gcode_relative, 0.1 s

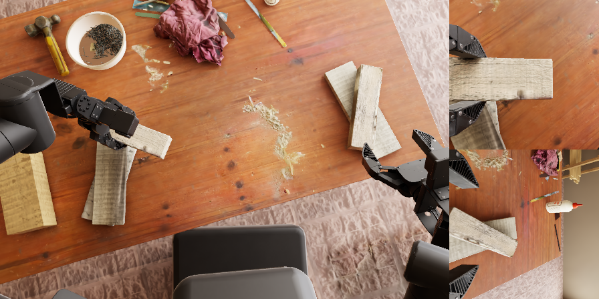R 378 -340 167, 80 19 -56, 26 -97 4, 108. L 403 296 80, -8 -19 -98, -93 37 0, 63. Camera 207 0 945, 17 4 -98, 1 -100 -4

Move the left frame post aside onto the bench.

T2 G91 G1 X12.6 Y-7.8 Z-0.4 A-0.3 B0.0 C3.8 S21.3
